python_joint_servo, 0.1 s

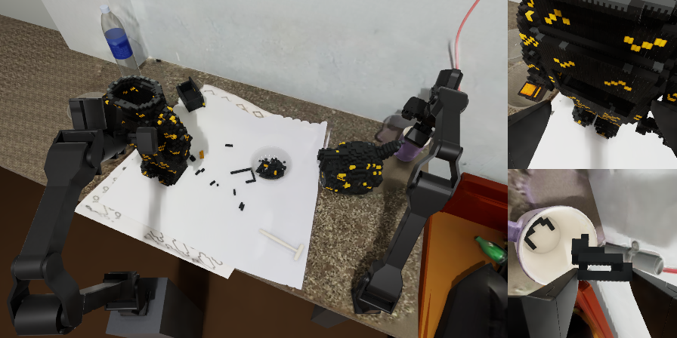R joints -25 133 129 -52 12 -74, 511 -588 162, 41 -42 -81, 58 -57 58, 39. L joints 1 70 73 -43 0 1, 355 316 290, 77 1 -64, 1 -100 -1, 86. Camera -133 -1 861, 56 -1 -83, -1 -100 1
right.servo_j([-0.436, 2.329, 2.250, -0.906, 0.206, -1.294])
right.gripper.move(0.039)
left.servo_j([0.016, 1.218, 1.279, -0.751, -0.003, 0.018])
left.gripper.move(0.086)

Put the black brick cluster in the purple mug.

right.servo_j([-0.428, 2.326, 2.240, -0.896, 0.196, -1.298])
right.gripper.move(0.031)
